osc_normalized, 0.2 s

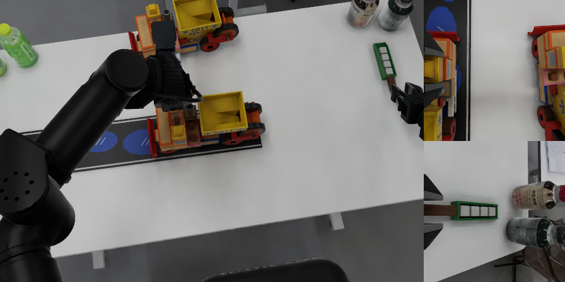R 536 -498 51, 77 0 -64, -1 -100 0, 28. L 552 69 156, 18 0 -98, -2 -100 0, 31. Camera 140 51 1113, 30 -5 -95, -16 -99 0

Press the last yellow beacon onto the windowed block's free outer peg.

[0.000, 0.000, 0.000, 0.000, 0.000, 0.000, 0.47, -0.001, 0.002, -0.013, 0.000, 0.000, 0.000, 1.00]
